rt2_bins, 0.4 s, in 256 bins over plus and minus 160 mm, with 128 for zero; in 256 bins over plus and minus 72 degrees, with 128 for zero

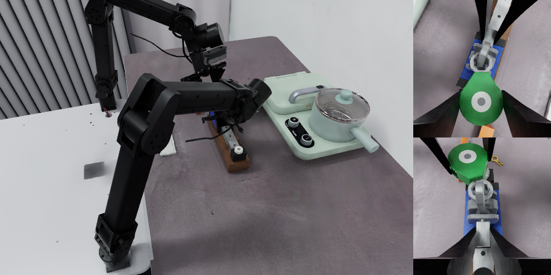R 369 11 99, 1 70 -71, 100 -1 0, 15. L 352 104 125, 18 -48 -86, -94 -34 -1, 50. Camera 136 -619 687, 19 68 -71, 96 -27 -1

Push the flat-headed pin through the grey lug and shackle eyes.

0 128 128 128 127 128 128 243 118 126 126 126 113 136 144
